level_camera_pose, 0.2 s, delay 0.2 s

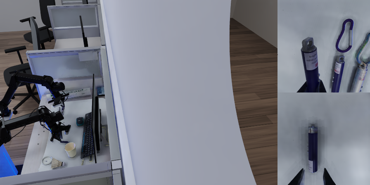R -545 1211 1067, 24 97 -4, -6 -3 -100, 23. L -609 1188 1399, 30 95 -6, -91 27 -30, 12. Camera 1305, 0 60 80, 100 0 0
R364803517524597496494497400023 L348797600530595494409527470012

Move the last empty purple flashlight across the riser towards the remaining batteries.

R364802517526597497494499400024 L349802607514599504403515481000
